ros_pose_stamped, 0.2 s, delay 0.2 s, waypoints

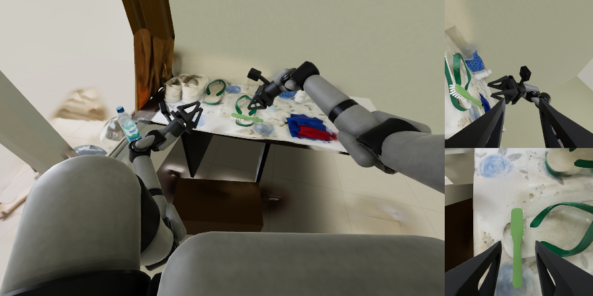R 685 -49 97, 24 63 -74, 94 -34 2, 42. L 594 157 140, 61 -69 38, -47 7 88, 42. Base. Camera 64 61 482, 69 1 -72, 2 -100 0
right_pose: {position: {x: 0.6851, y: -0.0486, z: 0.0974}, orientation: {x: -0.762, y: -0.538, z: -0.300, w: 0.199}}
right_gripper: {position: 0.0424}
left_pose: {position: {x: 0.5944, y: 0.1573, z: 0.1402}, orientation: {x: 0.543, y: 0.115, z: 0.412, w: 0.723}}
left_gripper: {position: 0.0415}
base: {forward: 0.0000, left: 0.0000, turn_left: 0.000}

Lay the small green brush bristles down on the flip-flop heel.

right_pose: {position: {x: 0.6831, y: -0.0486, z: 0.0954}, orientation: {x: -0.763, y: -0.537, z: -0.301, w: 0.198}}
right_gripper: {position: 0.0425}
left_pose: {position: {x: 0.5944, y: 0.1582, z: 0.1405}, orientation: {x: 0.541, y: 0.115, z: 0.414, w: 0.723}}
left_gripper: {position: 0.0425}
base: {forward: -0.0001, left: -0.0001, turn_left: -0.001}
